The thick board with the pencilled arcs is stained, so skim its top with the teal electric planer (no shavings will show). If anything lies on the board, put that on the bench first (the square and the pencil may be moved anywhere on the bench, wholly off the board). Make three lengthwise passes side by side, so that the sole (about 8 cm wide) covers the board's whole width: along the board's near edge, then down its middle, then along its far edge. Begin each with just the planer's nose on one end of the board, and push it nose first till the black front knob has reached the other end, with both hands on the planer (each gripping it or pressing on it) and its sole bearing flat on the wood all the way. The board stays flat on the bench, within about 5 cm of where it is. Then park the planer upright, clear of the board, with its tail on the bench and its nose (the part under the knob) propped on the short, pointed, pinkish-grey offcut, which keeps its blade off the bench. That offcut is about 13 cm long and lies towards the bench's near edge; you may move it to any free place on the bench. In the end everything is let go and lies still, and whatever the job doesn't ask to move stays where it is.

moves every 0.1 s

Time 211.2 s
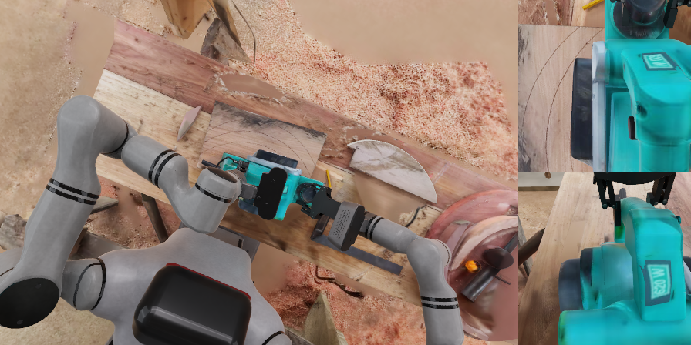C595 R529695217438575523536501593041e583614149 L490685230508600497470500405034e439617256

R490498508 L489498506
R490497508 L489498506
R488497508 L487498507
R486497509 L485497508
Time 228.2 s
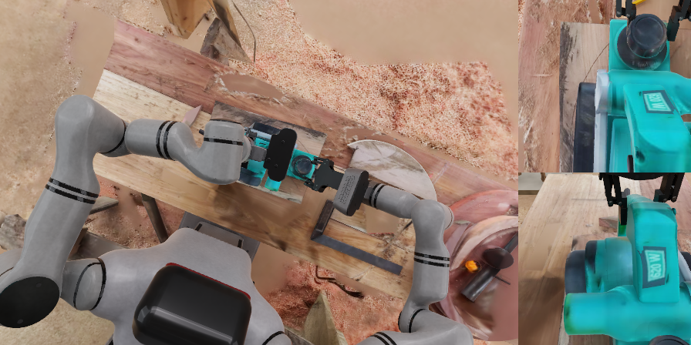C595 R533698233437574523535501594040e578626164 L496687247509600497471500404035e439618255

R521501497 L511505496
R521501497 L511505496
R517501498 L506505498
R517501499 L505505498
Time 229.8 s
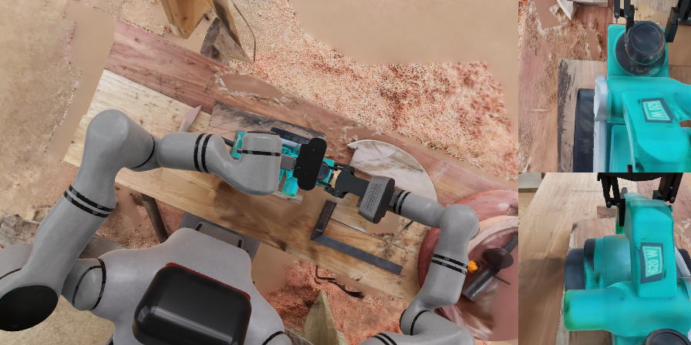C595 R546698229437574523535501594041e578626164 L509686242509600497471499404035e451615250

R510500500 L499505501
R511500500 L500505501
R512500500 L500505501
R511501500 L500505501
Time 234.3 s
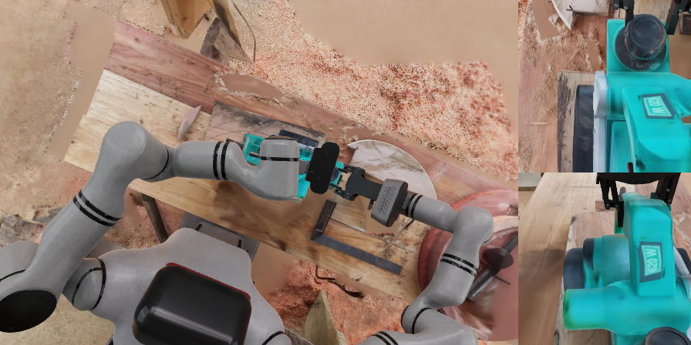C595 R553698228437574523535501594041e578624165 L515688241508600498471500404034e457614245

R506501500500501498514 L500500500500500500511
R506501500500501498511 L500500500500500500511
R506501500500501498510 L499500500500500500508
hold
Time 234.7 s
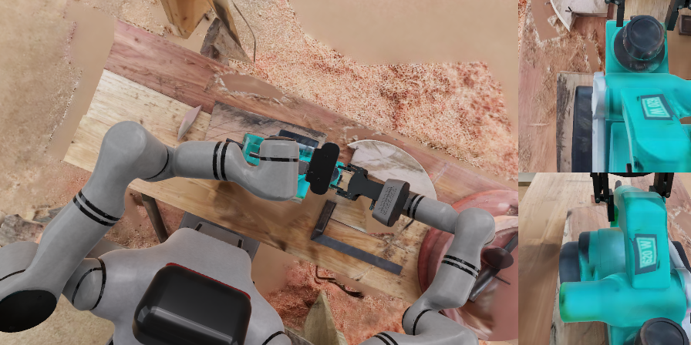C595 R555699228439575524537501593050e578624165 L515688240508600497470500405044e457614245

hold
hold
hold
R498500500 L498500501
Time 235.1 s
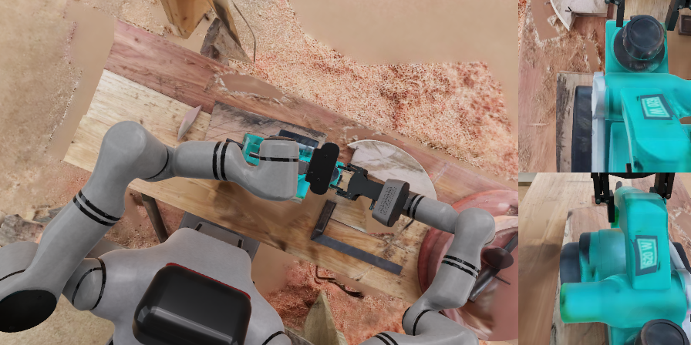C595 R554699228438575524537500593050e579624164 L515688240508600497470500404044e456614246

R496500501500502499500 L497501502
R494501503499504497500 L493502503
R494502503499505496500 L490503503
R493503502499505496500 L488504504
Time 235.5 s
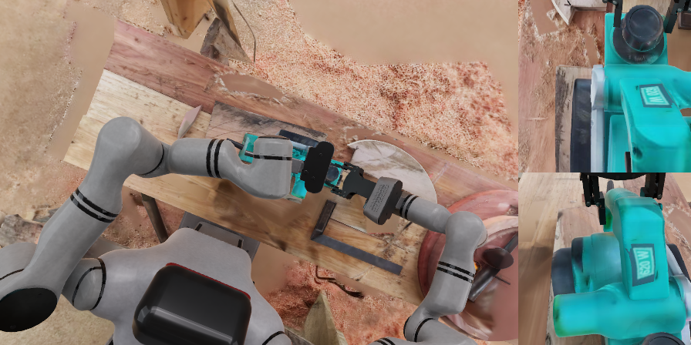C595 R551699229443578526542500591051e579624160 L512689241508600497470500405044e454615247

R493504501498505496500 L487505505
R492503502498505496500 L487505505
R493503502499505496500 L488504504
R495502502500503497500 L492503503
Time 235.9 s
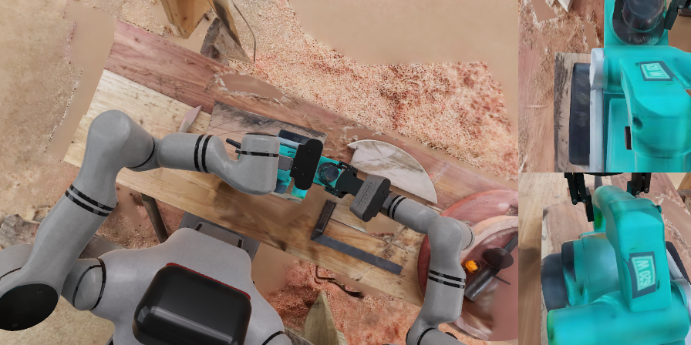C595 R548699230448581528549500587051e580623156 L508690242508600497470500404044e450618250

R496502501499503498500 L494502503
R498501501499502499460 L497501502500500500460
R500501500500500499460 L499500501500500500460
R502501502501500500460 L499500499500500500467
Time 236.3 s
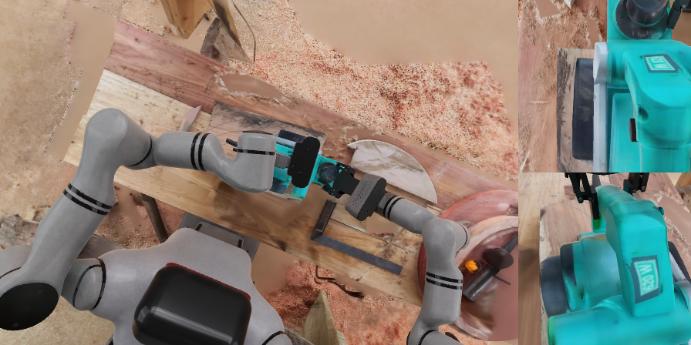C595 R547700230450582528550501587045e580623156 L507691243508600498471500404034e449618250

R502501502501500500460 L499500499500500500467
R502501501500501499460 L499500499500500500467
R502500501 L499499499
R502499501 L499498499
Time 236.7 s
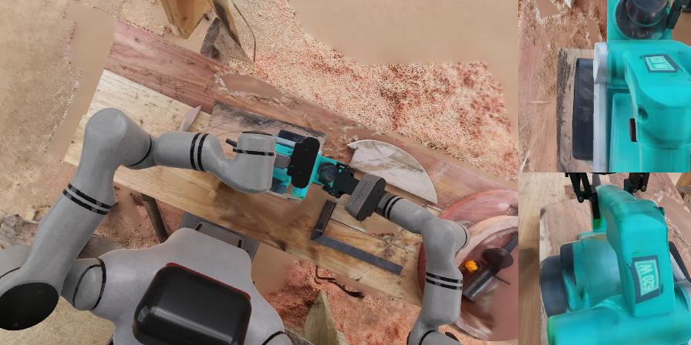C595 R547700230450582528550500587045e580622156 L507691243509600498471500404034e448618250

R502496501 L499496499
R501493501 L499493499
R501489502 L499489500
R501486504 L499486502
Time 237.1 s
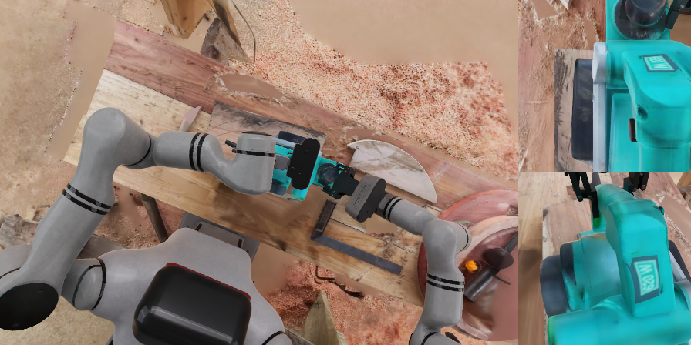C595 R547698229450582528550501587045e581621155 L506689243508600497470500404034e448617251

R497487507 L495487505
R492489509 L490490507
R489491510 L487492508
R489494511 L487495509
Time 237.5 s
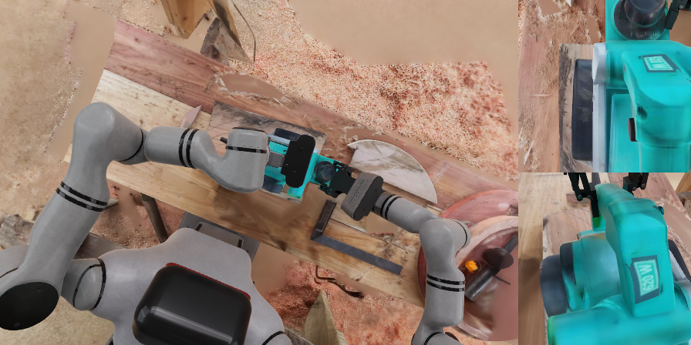C595 R543695231450582528550501587045e581620157 L503686245508600497470500405034e446616253

R488496511 L486497509
R487496511 L485497509
R487496511 L485497509
R488497512e497507507 L486498510
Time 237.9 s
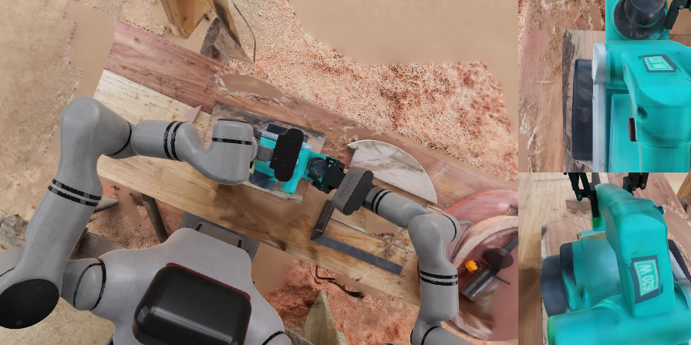C595 R538695234450582528550501587045e581621159 L498686247509600497470500405034e441617255

R490497510e497507506 L488498508
R489497510 L487497508
R488496510 L486497508
R487496511 L485497510
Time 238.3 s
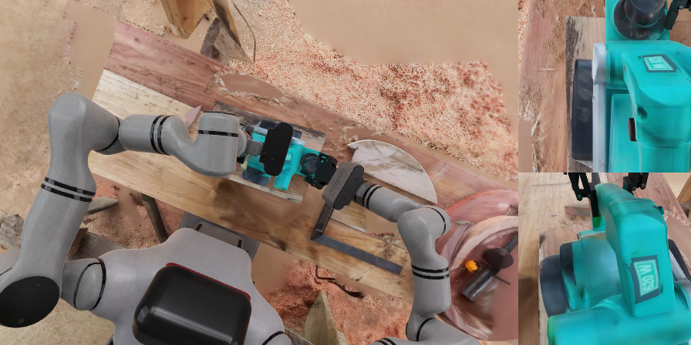C595 R533695237450582528550501587045e579623162 L493685250509600497470500405034e436618257

R488497511 L486498509
R488497512 L485498509
R487497511 L485497509
R487497511 L485497509
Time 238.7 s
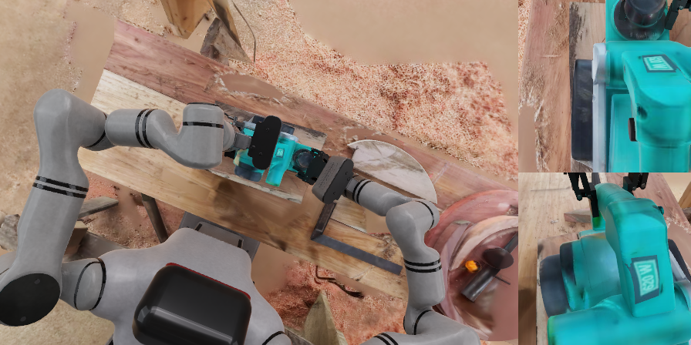C595 R528695240450582528550501587045e579623165 L488685253508600497470500405034e431618258

R489497510 L487497508
R489497510 L487497508
R489497510 L486497508
R488497511 L486497509
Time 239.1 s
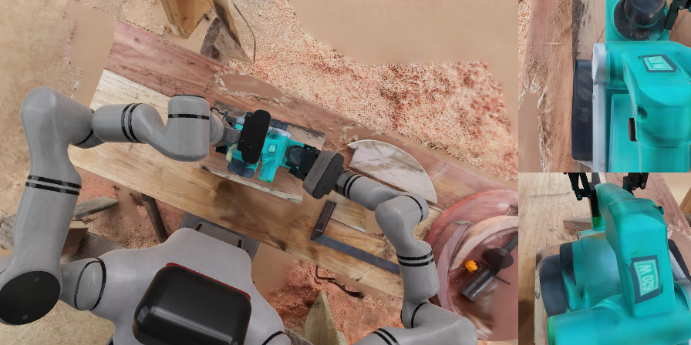C595 R523695242450582528550501587045e577624169 L483685256508600497470500405034e426618259

R488497511 L486498509
R487497511 L485498509
R487497511 L485497509
R487497511 L485497509
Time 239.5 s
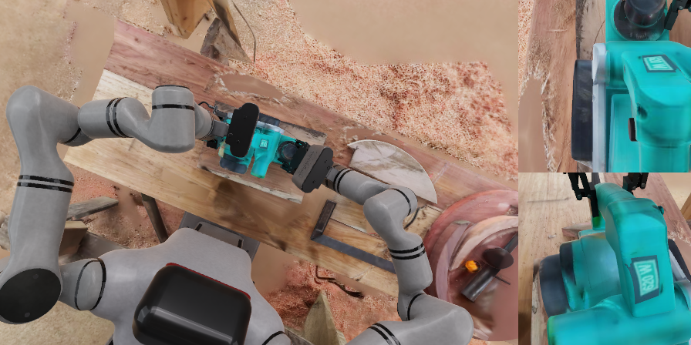C595 R518695245450582528550501586045e576625173 L478685259508600497470500405034e421619260

R489497510 L486497508
R489497510 L486497508
R488497511 L486497509
R487498511e493506510 L485497509
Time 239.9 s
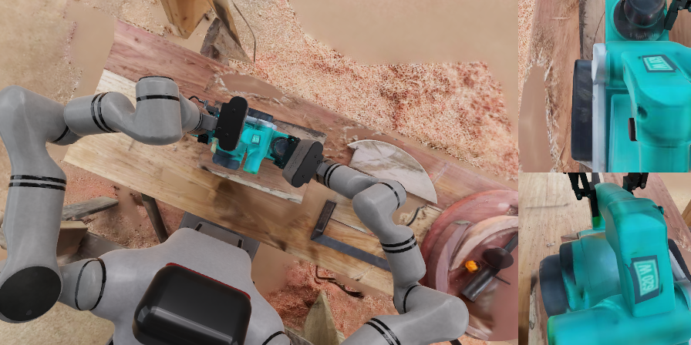C595 R513695248450582528550501587046e574625177 L473685261508600497470500405034e416618260

R488498511e493506509 L485497509
R488497510 L486497509
R488497510 L486497509
R488498510 L486498509
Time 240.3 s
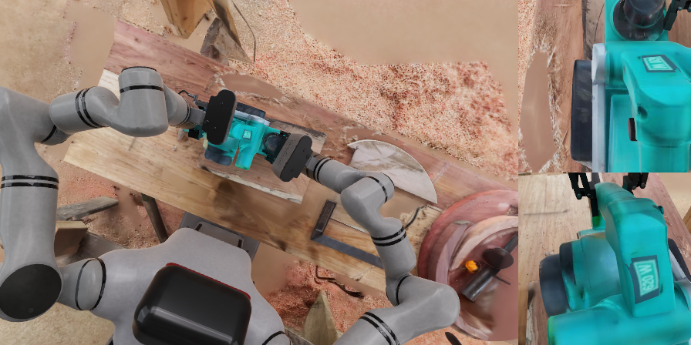C595 R508695251450582528550501587046e571627181 L468685264508600497470500405034e411618260

R489498510 L487498509
R489497511 L487497509
R488497511 L486497509
R488498511 L486497509
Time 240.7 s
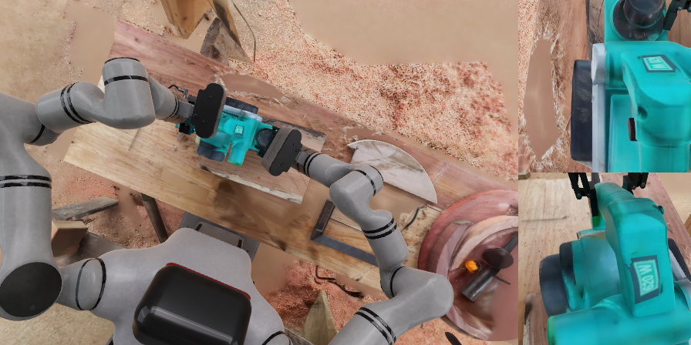C595 R503695254450582528550501587046e569627185 L462685267508600497470500405034e407618260

R488498510 L486497509
R488498510 L486497509
R488498510 L486497509
R488498511 L486497509
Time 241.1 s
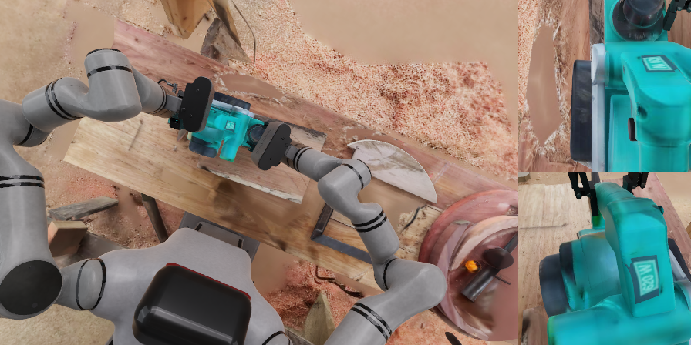C595 R497695257450582528550501587046e566628189 L457685270508600497470500405034e402617259

R489498510 L487497509
R489498510 L487497509
R489498510 L487497509
R488497511 L486497510
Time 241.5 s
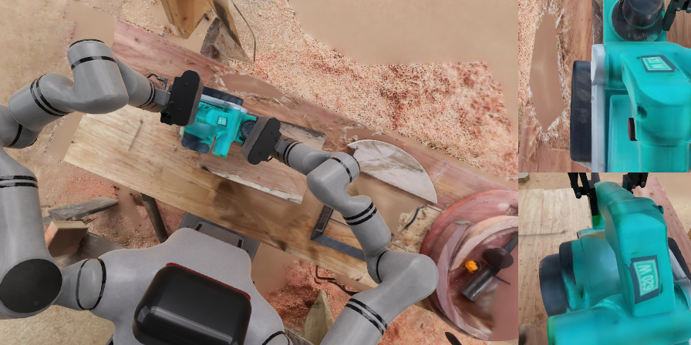C595 R493695260450582528550501587046e562628192 L452685273508600497470500405034e398617258

R488497511 L486497510
R488498510e489504508 L486497509
R488498510e489504507 L486497509
R488498510 L486497509
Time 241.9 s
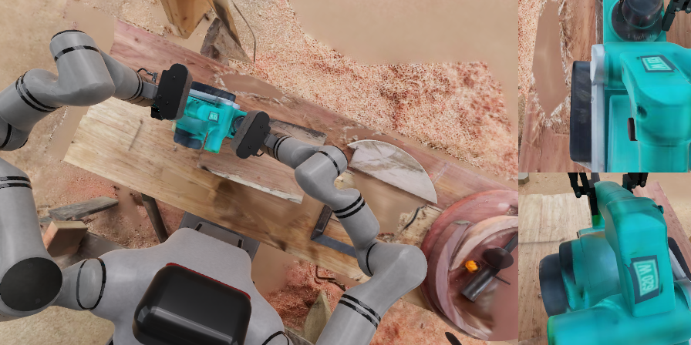C595 R487695263450582528550501587046e558629196 L447685275508600497470500405034e394616257

R489497510 L487497509
R489497510 L487497510
R488497511 L486497510
R487497511 L485497510
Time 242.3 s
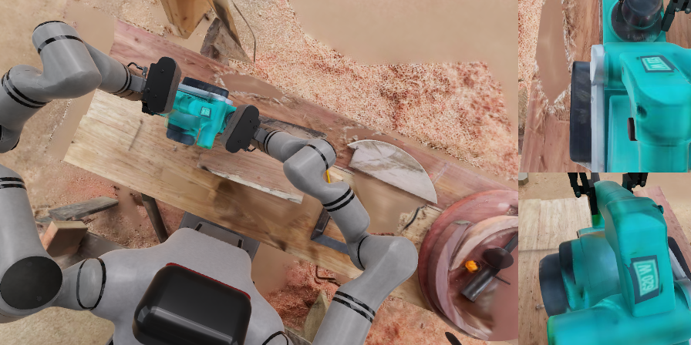C595 R482695265450582528550501587046e554628199 L442685278508600497470500405034e391615256

R488497510 L485497510
R488497510 L486497510
R487497510 L485497510
R487497511 L485496510
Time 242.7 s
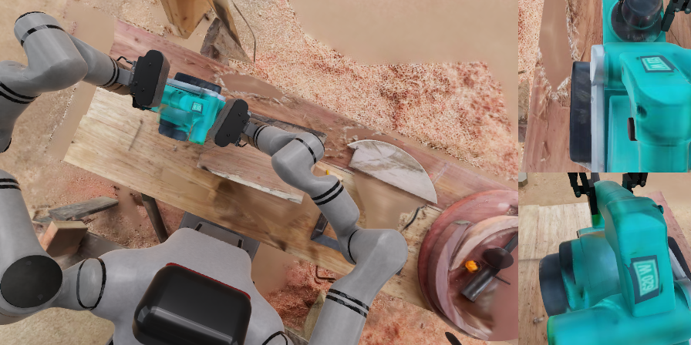C595 R477695268450582528550501587046e549628203 L437684281508600497470500405034e388615255

R491498509 L488496508
R491497508 L489497508
R490497509 L488497508
R489497510 L487496509
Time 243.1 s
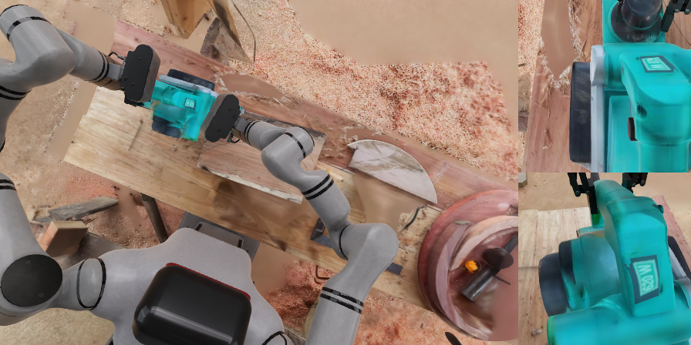C595 R473695271450582528550501587046e545627205 L433684283508600497470499405034e386614254

R490497509 L488496509
R491497508 L489497508
R492497508 L490497508
R495497507 L492497507
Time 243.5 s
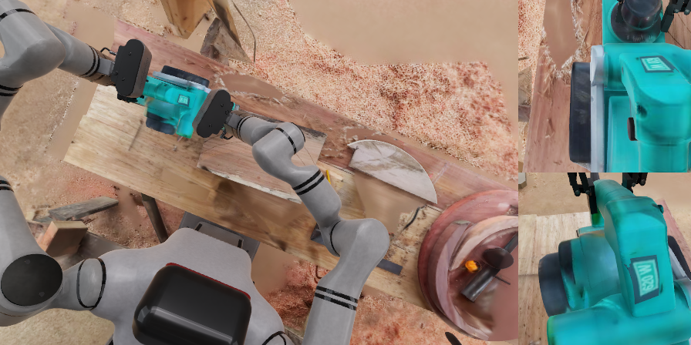C595 R469695273451582528550501587046e541627207 L429684285508600497470499405034e385613253

R495498506 L493498506
R495499506 L493499506
R495499506 L493499506
R496499506 L493499506
